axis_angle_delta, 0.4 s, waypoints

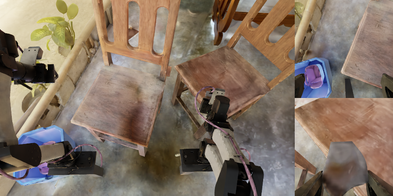R 263 -367 592, 81 -19 -56, -24 -97 -2, 48. L 270 355 815, 48 1 -88, 2 -100 0, 90. Camera -134 -44 1367, 47 -1 -88, -2 -100 0

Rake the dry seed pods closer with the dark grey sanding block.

right position: -3.9 5.2 -5.5; rotation: 0.18 0.88 0.44 20.6; gripper: 0.5
left position: 0.0 0.0 0.0
